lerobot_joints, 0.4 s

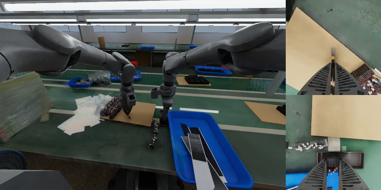R joints 17 -12 -127 -62 52 -43 57, 342 -114 39, 0 0 -100, 99 -15 0, 35. L joints -16 15 130 -56 -7 -25 -58, 387 134 42, 16 8 -98, -44 90 0, 7. Base. Camera -239 25 550, 86 0 -51, 1 -100 0
{"right_j1.pos": 17.1, "right_j2.pos": -12.3, "right_j3.pos": -127.4, "right_j4.pos": -61.5, "right_j5.pos": 52.4, "right_j6.pos": -42.6, "right_j7.pos": 56.8, "right_grip.pos": 29, "left_j1.pos": -16.4, "left_j2.pos": 15.0, "left_j3.pos": 130.1, "left_j4.pos": -56.3, "left_j5.pos": -6.8, "left_j6.pos": -24.9, "left_j7.pos": -57.9, "left_grip.pos": 6, "forward.pos": 0.0, "left.pos": 0.0, "turn_left.pos": 0.0}

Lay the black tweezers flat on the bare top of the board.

{"right_j1.pos": 16.1, "right_j2.pos": -11.9, "right_j3.pos": -127.5, "right_j4.pos": -60.5, "right_j5.pos": 52.1, "right_j6.pos": -42.2, "right_j7.pos": 56.3, "right_grip.pos": 26, "left_j1.pos": -15.8, "left_j2.pos": 14.7, "left_j3.pos": 130.2, "left_j4.pos": -55.5, "left_j5.pos": -6.8, "left_j6.pos": -24.9, "left_j7.pos": -57.4, "left_grip.pos": 2, "forward.pos": -0.2, "left.pos": 0.0, "turn_left.pos": 0.0}
